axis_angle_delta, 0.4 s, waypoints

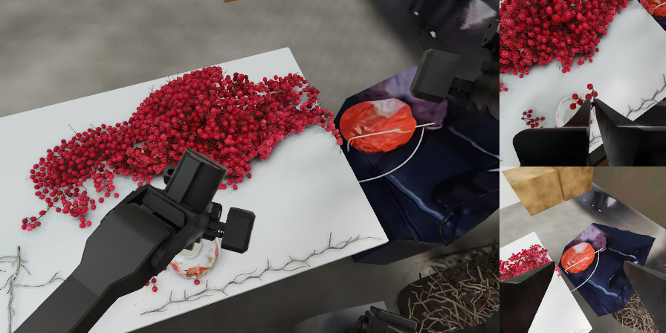R 313 -402 345, 65 -35 -67, -49 -87 -2, 86. L 259 19 172, 43 -20 -88, -43 -90 0, 4. Camera 44 -20 742, 45 -9 -89, -19 -98 0

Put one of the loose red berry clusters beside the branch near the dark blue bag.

right position: -0.1 -0.2 0.0; rotation: 0.17 0.30 -0.94 0.4
left position: -1.4 -15.1 -2.7; rotation: -0.01 -0.01 -1.00 14.9; gripper: 0.0
